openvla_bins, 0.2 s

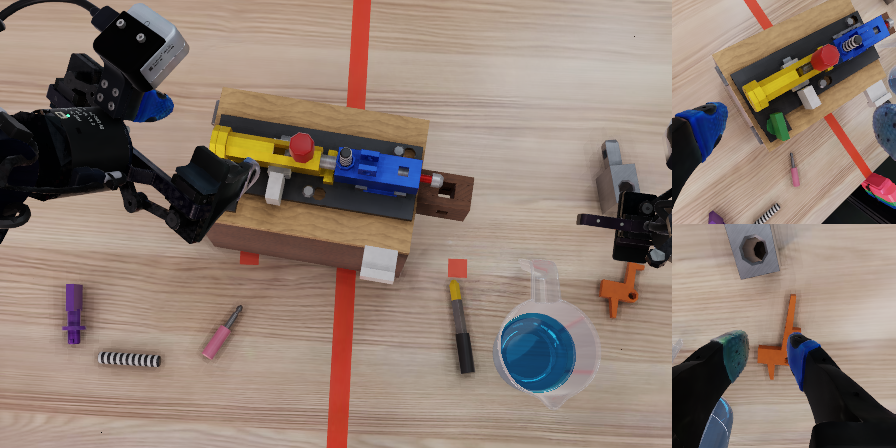R 295 11 774, 2 5 100, 99 14 -2, 26. L -100 -65 620, 57 -14 81, 73 55 -42, 94. Camera 819, 0 -24 -97

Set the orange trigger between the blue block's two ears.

131 131 130 126 129 131 71 128 128 128 128 128 128 254
